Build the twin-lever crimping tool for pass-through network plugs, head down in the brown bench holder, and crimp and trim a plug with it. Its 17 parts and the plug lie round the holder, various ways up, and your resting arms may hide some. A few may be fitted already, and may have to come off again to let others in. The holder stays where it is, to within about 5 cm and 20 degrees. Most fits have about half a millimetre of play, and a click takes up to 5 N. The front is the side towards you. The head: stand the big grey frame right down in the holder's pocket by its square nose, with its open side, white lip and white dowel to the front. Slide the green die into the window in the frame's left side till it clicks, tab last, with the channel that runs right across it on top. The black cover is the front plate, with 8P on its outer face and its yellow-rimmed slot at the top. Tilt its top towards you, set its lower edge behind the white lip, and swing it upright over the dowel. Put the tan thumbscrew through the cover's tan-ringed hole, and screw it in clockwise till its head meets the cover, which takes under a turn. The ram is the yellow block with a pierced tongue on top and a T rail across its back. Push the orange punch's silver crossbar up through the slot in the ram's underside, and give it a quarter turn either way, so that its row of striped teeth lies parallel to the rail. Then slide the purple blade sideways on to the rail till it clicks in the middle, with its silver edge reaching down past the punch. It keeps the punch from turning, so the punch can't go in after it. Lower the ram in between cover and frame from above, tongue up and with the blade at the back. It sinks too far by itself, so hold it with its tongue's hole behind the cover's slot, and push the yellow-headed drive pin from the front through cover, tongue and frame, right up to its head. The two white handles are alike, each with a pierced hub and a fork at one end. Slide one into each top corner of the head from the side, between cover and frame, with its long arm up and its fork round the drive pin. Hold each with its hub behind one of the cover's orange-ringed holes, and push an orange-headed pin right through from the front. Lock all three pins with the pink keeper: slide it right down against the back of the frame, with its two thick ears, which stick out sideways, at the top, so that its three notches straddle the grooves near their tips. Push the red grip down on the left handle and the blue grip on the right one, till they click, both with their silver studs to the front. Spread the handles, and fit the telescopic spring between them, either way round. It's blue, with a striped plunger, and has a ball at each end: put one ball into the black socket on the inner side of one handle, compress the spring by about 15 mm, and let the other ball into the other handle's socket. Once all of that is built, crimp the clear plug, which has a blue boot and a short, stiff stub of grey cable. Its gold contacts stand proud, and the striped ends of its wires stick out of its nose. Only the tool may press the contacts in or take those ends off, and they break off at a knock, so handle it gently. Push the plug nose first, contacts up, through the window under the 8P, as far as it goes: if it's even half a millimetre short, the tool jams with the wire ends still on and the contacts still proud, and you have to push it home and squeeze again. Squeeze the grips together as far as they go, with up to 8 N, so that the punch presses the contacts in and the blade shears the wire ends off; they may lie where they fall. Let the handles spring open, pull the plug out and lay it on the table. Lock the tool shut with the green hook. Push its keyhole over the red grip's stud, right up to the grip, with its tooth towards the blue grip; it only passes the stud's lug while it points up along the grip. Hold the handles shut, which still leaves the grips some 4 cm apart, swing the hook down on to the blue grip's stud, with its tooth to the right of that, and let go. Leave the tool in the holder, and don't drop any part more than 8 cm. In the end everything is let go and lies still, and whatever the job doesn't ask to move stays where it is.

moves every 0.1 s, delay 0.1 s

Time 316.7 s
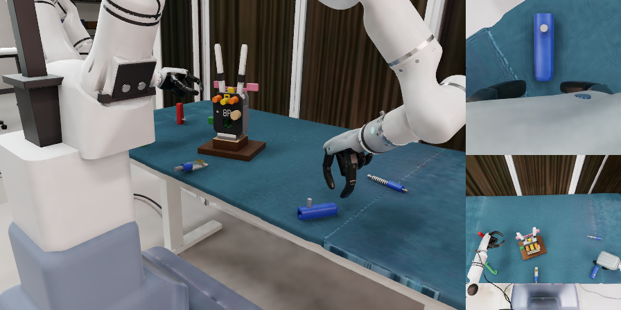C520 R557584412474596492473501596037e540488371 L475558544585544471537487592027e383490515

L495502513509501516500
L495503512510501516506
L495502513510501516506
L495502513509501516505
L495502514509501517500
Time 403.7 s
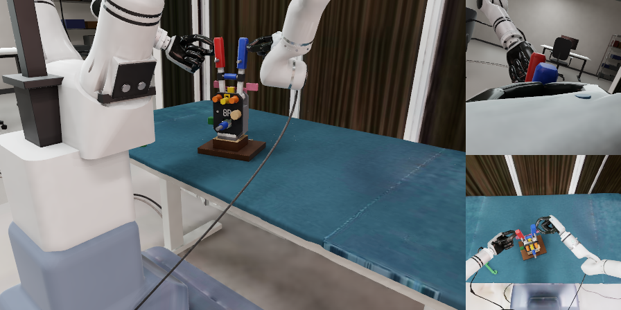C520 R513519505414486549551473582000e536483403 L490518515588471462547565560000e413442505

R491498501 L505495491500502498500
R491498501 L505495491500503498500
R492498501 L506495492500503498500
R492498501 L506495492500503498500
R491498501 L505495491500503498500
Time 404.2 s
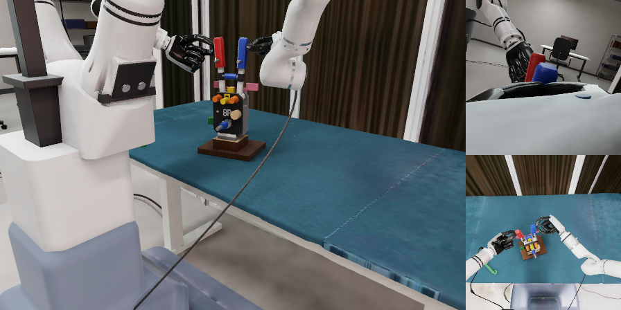C520 R513519505414486549551473582000e536483403 L490518515588471462547565560000e413442505

R491498501 L505495491500503498500
R491498501 L505495491500503498500
R491498501 L505495491500503498500
R491498501 L505495492500503498500
R491498501 L505495492500503498500
R491498501 L505495491500503498500
R491497501 L505495491500502498500
R491497501 L505495492500502498500
R491498501 L505495492499503498500
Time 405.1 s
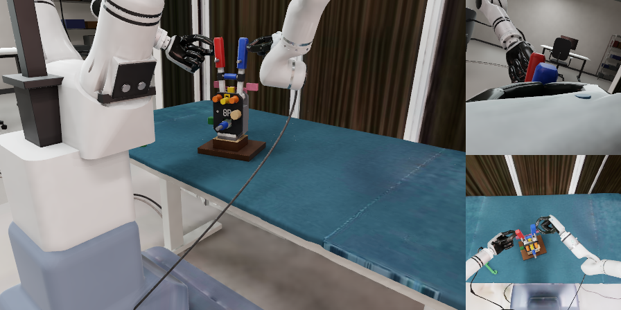C520 R513519505414486549551473582000e536483403 L490518515588471462547565560000e413442505

R492498501 L506495491500503498500
R492498501 L505495491500503498500
R491498500 L505495492500502498500
R491498500 L505495491500503498500
R491498500 L505495492499503498500
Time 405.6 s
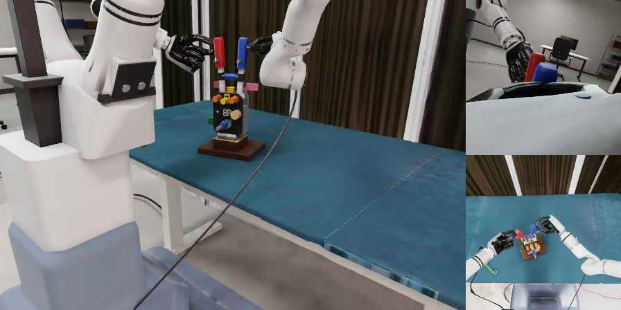C520 R513519505414486549551473582000e536483403 L490518515588471462547565560000e413442505

R492498501 L506495492500503498500
R492498501 L505495491500503498500
R491498500 L505495491
R494498499 L503497494
R498498498 L500498496
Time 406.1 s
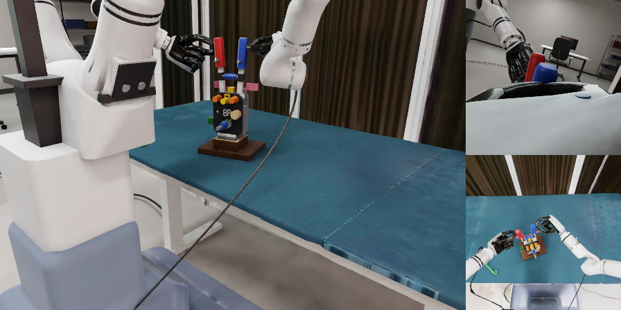C520 R513519505414486549551473582000e536483403 L490518515588471462548565559000e412442505

R505500495 L494500500
R512502493 L489502504
R518505491 L484506510
R519507491 L482508512
R517508491 L483510511
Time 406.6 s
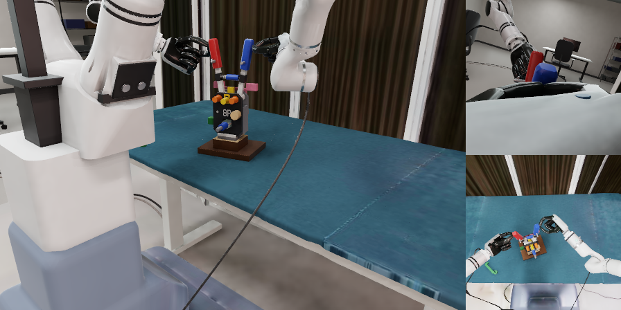C520 R518520503413485547550473582000e537484402 L485519517586469459550564558000e409445508

R514509492 L485510509
R507506495 L491507505
R507506495 L492506505
R507506495 L492506504
R507507496 L492506505
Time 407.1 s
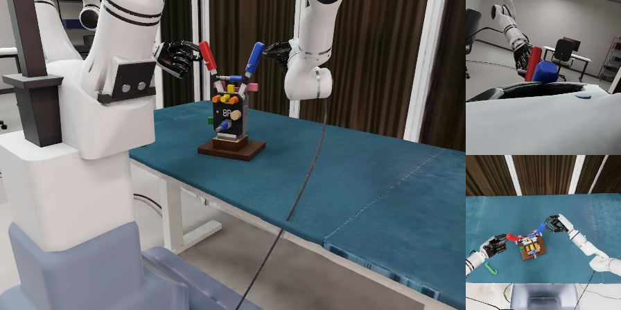C520 R524523500413485547550473582000e537486400 L480523520586469459550564558000e407449510

R505505497 L493504503
R505504496 L493504503
R506504496 L493505504
R506505497 L493504504
R506505497 L493504503
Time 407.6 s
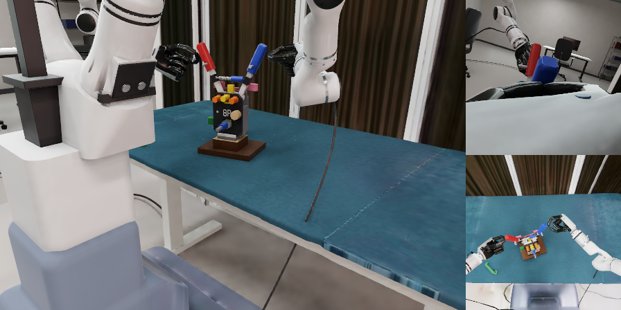C520 R527525498413485547550473582000e537488399 L476525522586469459550564558000e405451512

R505504497 L494504503
R502502498 L497502502
R500502499
hold
hold
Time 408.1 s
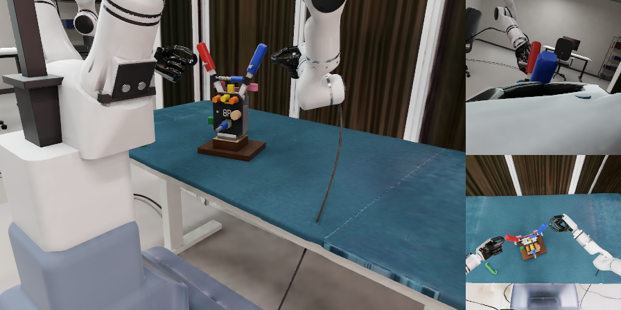C520 R529526497413485547550473582000e537489399 L475526523586469459550564558000e405453512

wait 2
L504512500499492499514
L508523500497485497509
L507528494492484498500
L504527492492486499500
L498527488491488501505
L492529483489489503505
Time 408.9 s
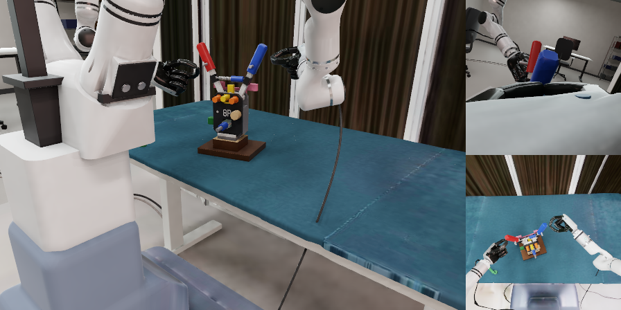C520 R529526497413485547550473582000e536490399 L477537522592466482538567564004e408464515

L488530481488490504512
L488531480487490504512
L491523485490492503508
L491523484490493503512e497520501
L489526484489491504511e496523500
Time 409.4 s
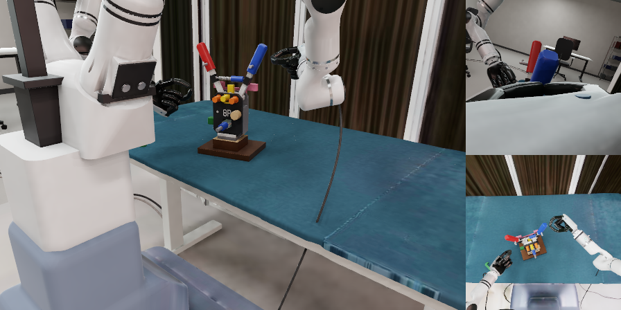C520 R529526497413485547550473582000e536490399 L471550515595470503523580556015e410476515

L490523485490492504507
L495523483489493504500
L497527481486491504500
L499519484490494503500
L508516483489496503500
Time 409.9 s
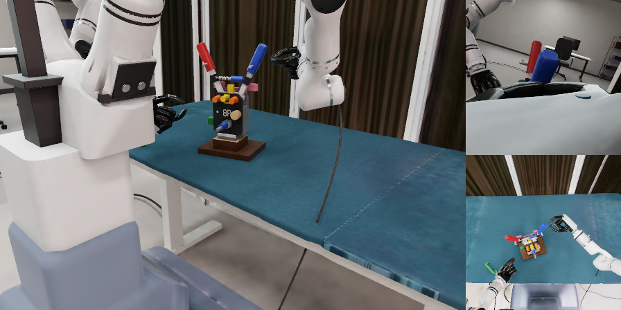C520 R529526497413485547550473582000e536490399 L468563507595480522510590542020e412484514

L515520482485495503500
L527518478483496502505
L529513483486497502505
L528507486489499501500
L515504492494500501500e503496499
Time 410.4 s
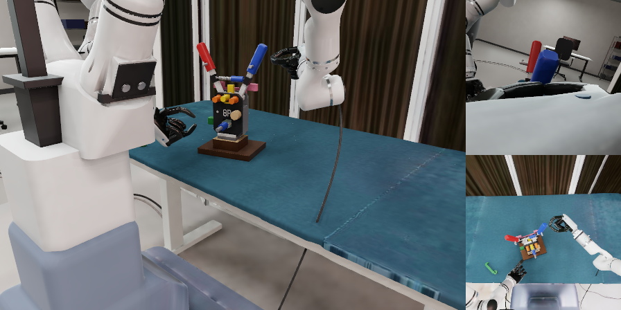C520 R529526497413485547550473582000e536490399 L477571499594491533502598519022e418483512

L513502495495499501506e501497500
L513504496494498501506
L515502494494499500500
L512502496495499500500
L510501496497500500500
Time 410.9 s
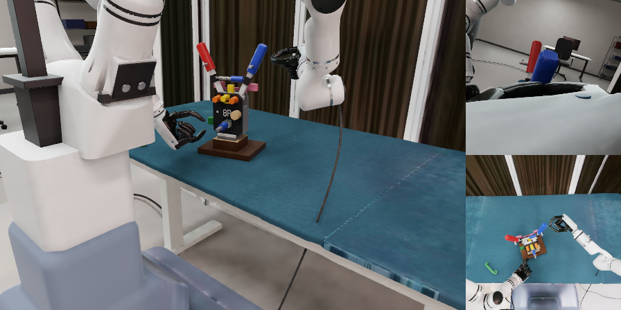C520 R529526497413485547550473582000e536490399 L483573496594496535500600509024e420481511

L509501497497500500500
L508501496497500500500
L508501496497500500500
L508501497497499500500
L507500497
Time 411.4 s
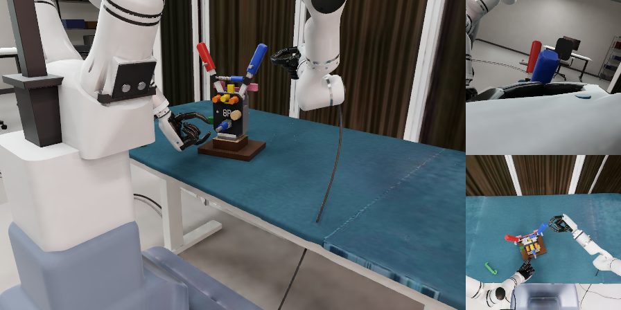C520 R529526497413485547550473582000e536490399 L486574495593499536500600504024e422480511

L504499498
L502499498
hold
hold
hold
hold
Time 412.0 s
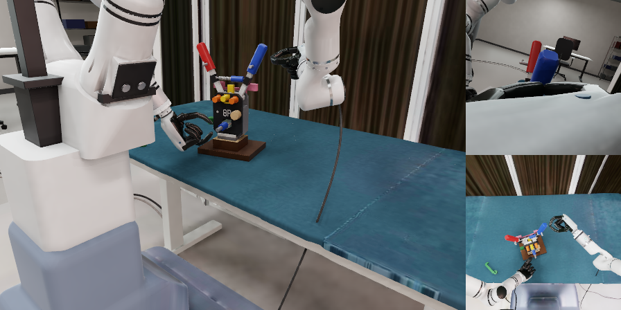C520 R529526497413485547550473582000e536490399 L488574494593499536500600503024e423480510

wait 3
L505500502
L511500504
L513499505
L511499505
L509499504
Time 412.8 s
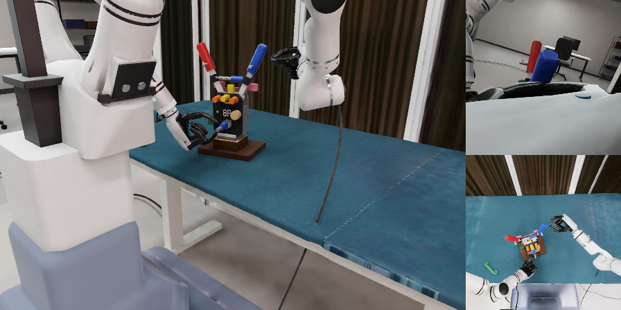C520 R529526497413485547550473582000e536490399 L491574495593499536500600502024e425479509

L506499503
L505499502
L506499503
L507499503
L507499503
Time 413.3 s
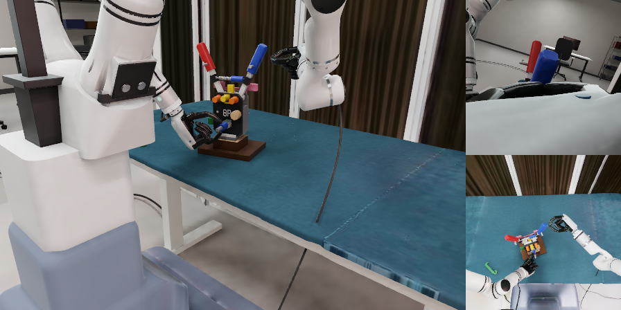C520 R529526497413485547550473582000e536490399 L495574496593499536500600502024e426478508

L504499502500500500472
L502500501500500500472
L501500501500501500486
L500500501500501500486
L500500500500500500486
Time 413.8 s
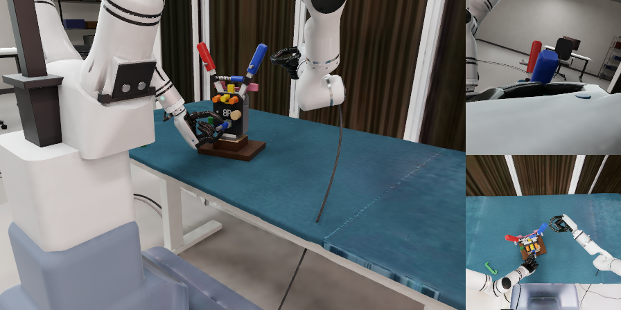C520 R529526497413485547550473582000e536490399 L496574497593499536500600502019e427477508

hold
hold
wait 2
L498500497
L497501494
L498501492500501500490
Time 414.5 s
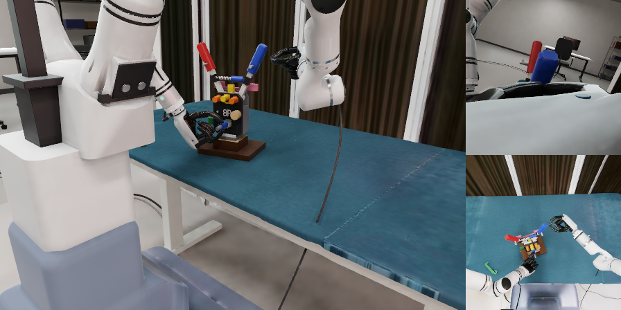C520 R529526497413485547550473582000e536490399 L496574497593499536500600502019e427477508

L497501493
L497500492
L496500491
L497500493
L499500496
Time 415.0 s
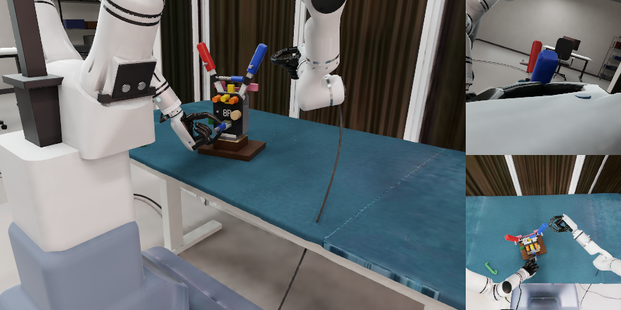C520 R529526497413485547550473582000e536490399 L494574493593499536500600503019e427478508

hold
hold
hold
L497499493
L495499488
L495500488
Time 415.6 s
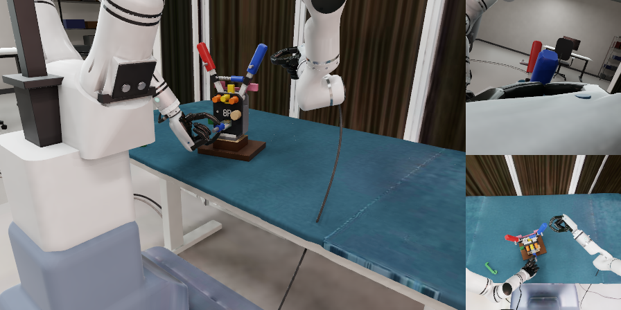C520 R529526497413485547550473582000e536490399 L493574492593499536500600503019e428479507

L497499491
L496499490
L495500489
L496500489
L498500494
